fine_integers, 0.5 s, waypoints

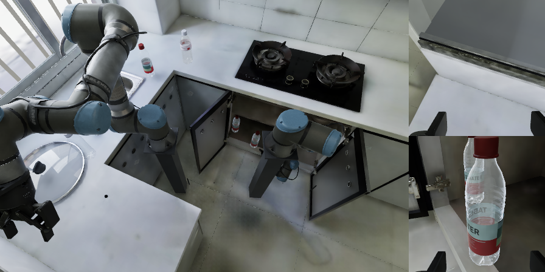R 332 -365 123, 70 60 -40, 65 -76 0, 88. L -530 435 1175, -57 0 -82, 0 100 0, 87. Camera -563 1 1723, 52 7 -85, 7 -100 -4
33186,-36505,12272,-22028,-8082,-14485,8760,-52954,43519,117473,-10,-25298,-18,8715

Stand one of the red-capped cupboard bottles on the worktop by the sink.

40885,-30326,10326,-22028,-8101,-14494,8760,-52953,43512,117490,-9,-25299,-24,8718
